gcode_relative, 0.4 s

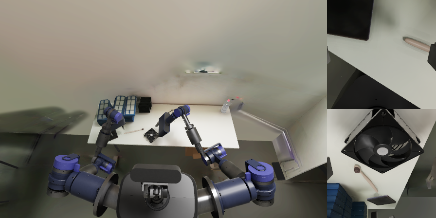R 467 63 91, 0 49 -87, -100 0 1, 90. L 459 363 83, 5 3 -100, 61 -80 1, 89. Camera -150 -33 1322, 56 3 -83, 4 -100 -1

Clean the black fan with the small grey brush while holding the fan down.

T2 G91 G1 X5.6 Y-11.4 Z-3.6 A-0.4 B-0.1 C7.6 S89.5
